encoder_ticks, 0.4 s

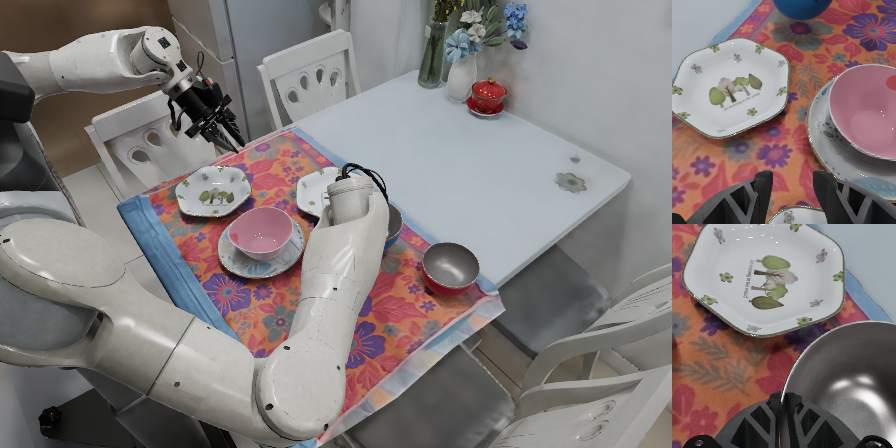R joints -43 -41 35 -95 31 45 33, 502 -113 116, 38 49 -78, 86 -50 10, 3. L joints 59 -18 -58 -109 -37 40 -52, 419 191 192, 28 -60 -75, -91 -42 -1, 24. Camera 66 -593 832, 43 52 -74, 77 -64 0
1563,1584,2442,967,2403,2561,2428,3,2719,1838,1390,809,1626,2500,1460,24

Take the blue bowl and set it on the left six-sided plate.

1563,1584,2442,967,2403,2561,2428,0,2632,1888,1457,825,1547,2576,1450,25
